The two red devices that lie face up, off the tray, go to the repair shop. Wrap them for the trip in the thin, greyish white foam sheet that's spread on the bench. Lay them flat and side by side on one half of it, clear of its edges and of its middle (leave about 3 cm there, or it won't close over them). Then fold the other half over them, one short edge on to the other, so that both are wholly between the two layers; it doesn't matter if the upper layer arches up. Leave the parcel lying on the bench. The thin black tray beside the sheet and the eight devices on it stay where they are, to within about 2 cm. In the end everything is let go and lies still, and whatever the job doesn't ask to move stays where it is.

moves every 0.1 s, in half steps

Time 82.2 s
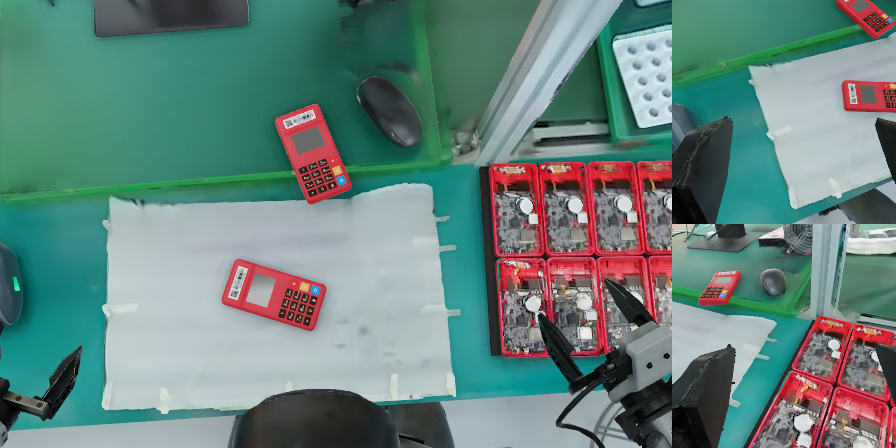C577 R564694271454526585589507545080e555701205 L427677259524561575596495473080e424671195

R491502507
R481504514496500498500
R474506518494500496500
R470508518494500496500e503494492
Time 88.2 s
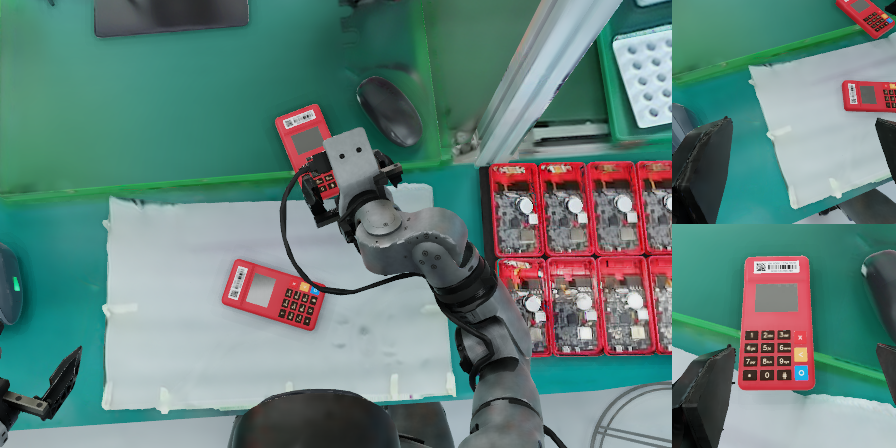C577 R499713315471568567593502538080e543694260 L427677259524561575596495473080e424671195

R480488518
R479486516502498500500
R481486516
R481486514
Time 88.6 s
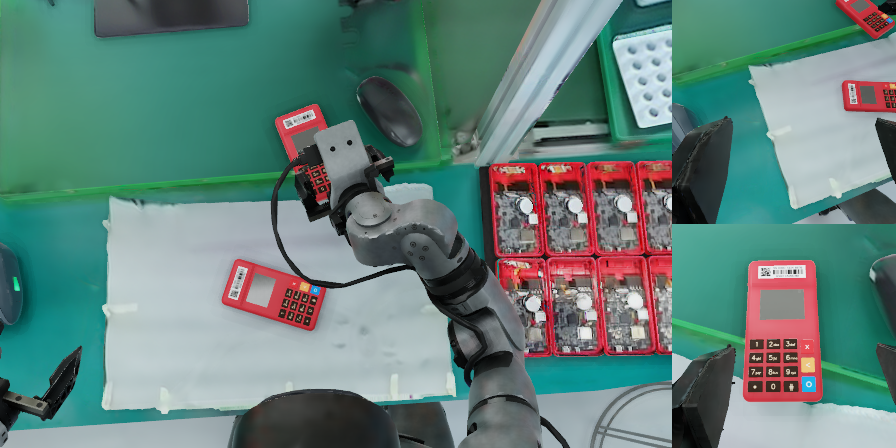C577 R497714317472570566592502538080e541692262 L427677259524561575596495473080e424671195

R483486515504500500500
R483482515
R483482515
R483482515504500500500
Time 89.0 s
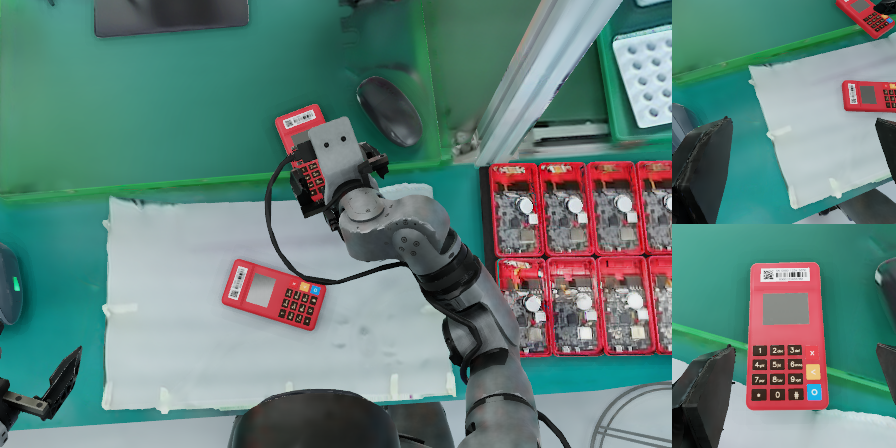C577 R496715318473570566593501537080e539692262 L427677259524561575596495473080e424671195

R481482514
R483482515
R485484515504498500500
R481482514
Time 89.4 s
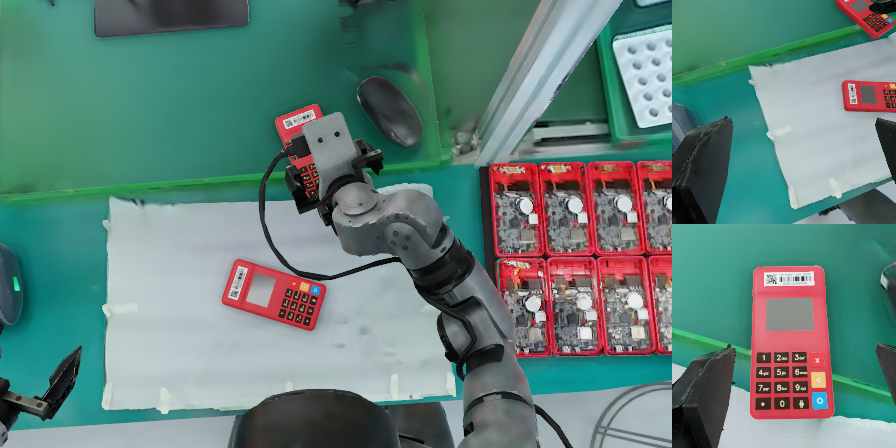C577 R495715319473571565593501537080e538691263 L427677259524561575596495473080e424671195

R481482514
R483482513504500500500
R485480511
R487480509
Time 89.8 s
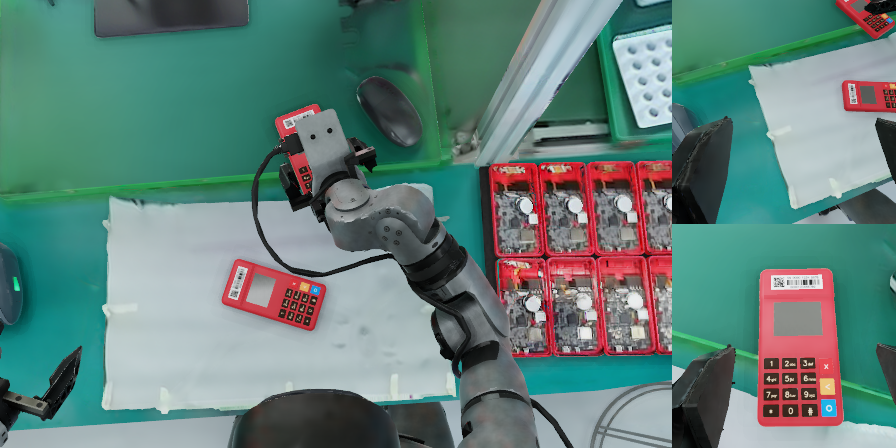C577 R493716320473572564593501538080e536690264 L427677259524561575596495473080e424671195

R491478509506498502500
R491478509506498502500
R491478509506498502500
R493478509508500503500
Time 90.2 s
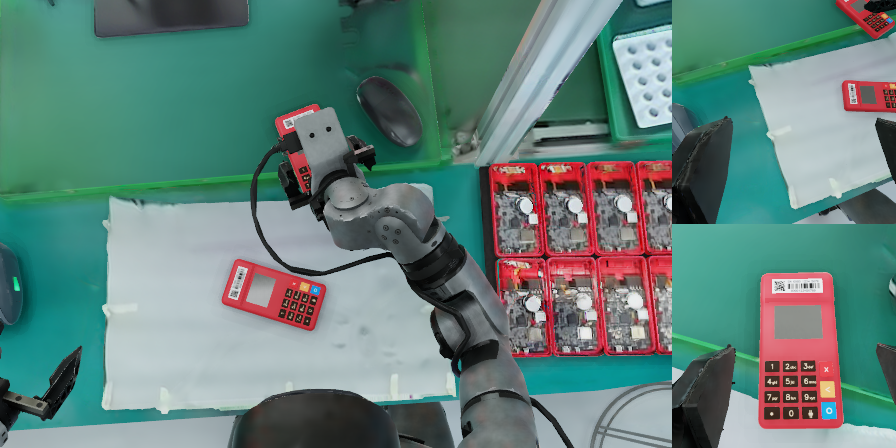C577 R492715320473572564593501538080e536689265 L427677259524561575596495473080e424671195

R495484508
R496488504
R498492502
R498494502
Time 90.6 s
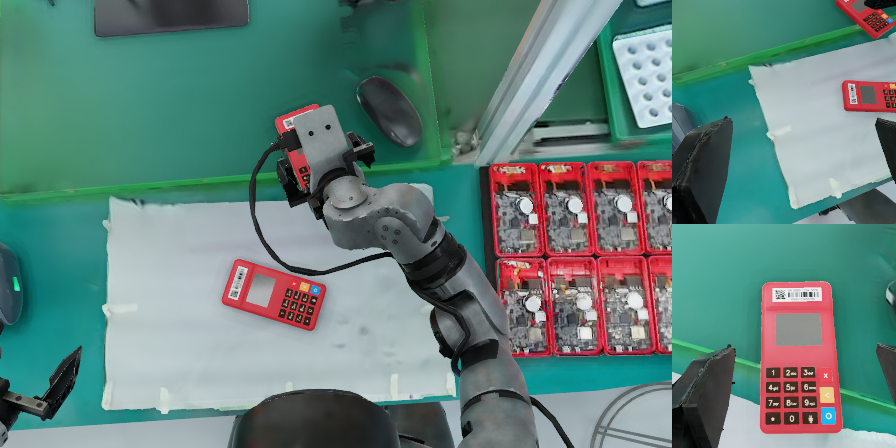C577 R492713321473570566593501538080e536689265 L427677259524561575596495473080e424671195

R498496500
hold
hold
hold
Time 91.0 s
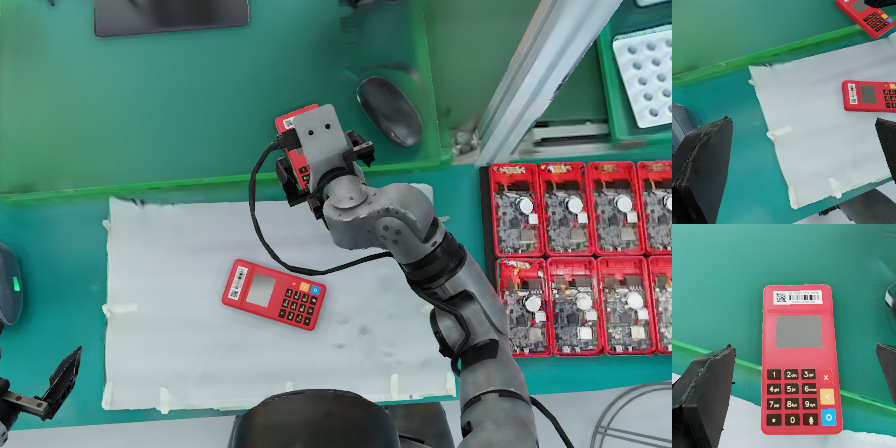C577 R492713321472570566593501538080e536689265 L427677259524561575596495473080e424671195

hold
R498512504
R495522508
R495530510
R497530510
